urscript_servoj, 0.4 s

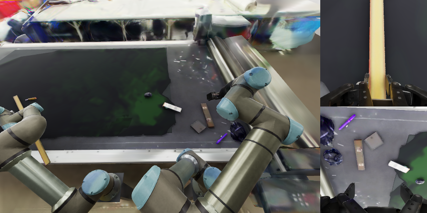R joints 45 -128 111 -95 -69 -42, 374 -356 423, 48 2 -88, -2 100 1, 88. L joints 142 -37 60 -130 -91 187, 434 1066 41, 19 20 -96, 72 -70 0, 33. Camera -109 -38 974, 62 1 -78, -1 -100 -2
servoj([0.7827, -2.2264, 1.9400, -1.6508, -1.2105, -0.7263]) # right
rq_move(0) # right
servoj([2.4814, -0.6390, 1.0504, -2.2680, -1.5953, 3.2556]) # left
rq_move(159) # left

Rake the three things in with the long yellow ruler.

servoj([2.4792, -0.6363, 1.0506, -2.2672, -1.5938, 3.2543]) # left
rq_move(255) # left
